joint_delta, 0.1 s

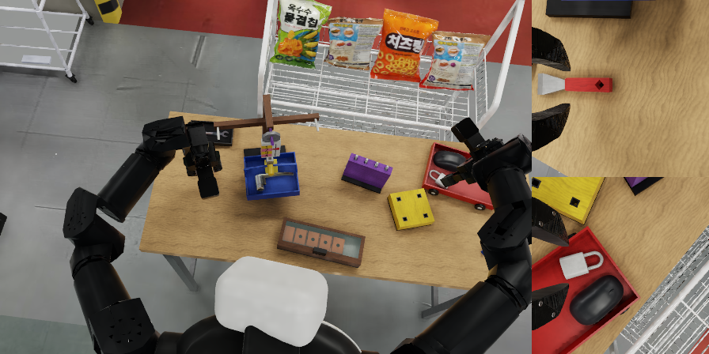R joints 80 -134 -46 -50 -70 32 43, 579 -488 83, 24 10 -97, 62 -78 7, 50. L joints -61 36 -59 -69 -42 -43 -80, 533 221 64, 13 4 -99, -31 95 0, 47. Camera -8 16 1328, 39 2 -92, 9 -100 2

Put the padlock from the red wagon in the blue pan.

R520488497525497488503501 L500500500500500500500501
